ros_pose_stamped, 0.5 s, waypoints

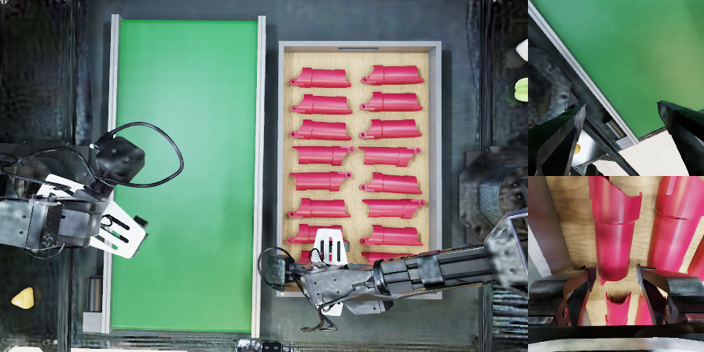R -135 -130 31, 0 -26 -97, 100 -1 0, 45. L -35 245 229, 0 0 -100, -50 -87 0, 64. Camera 10 -1 885, 3 3 -100, 2 -100 -3
right_pose: {position: {x: -0.1347, y: -0.1299, z: 0.0313}, orientation: {x: 0.703, y: 0.699, z: -0.093, w: 0.093}}
right_gripper: {position: 0.0447}
left_pose: {position: {x: -0.0355, y: 0.2450, z: 0.2293}, orientation: {x: 0.966, y: -0.257, z: -0.001, w: 0.002}}
left_gripper: {position: 0.0635}

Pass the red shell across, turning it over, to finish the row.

right_pose: {position: {x: -0.1285, y: -0.1326, z: 0.0788}, orientation: {x: 0.702, y: 0.700, z: -0.091, w: 0.088}}
right_gripper: {position: 0.0587}
left_pose: {position: {x: -0.0355, y: 0.2450, z: 0.2293}, orientation: {x: 0.966, y: -0.257, z: -0.001, w: 0.003}}
left_gripper: {position: 0.0638}
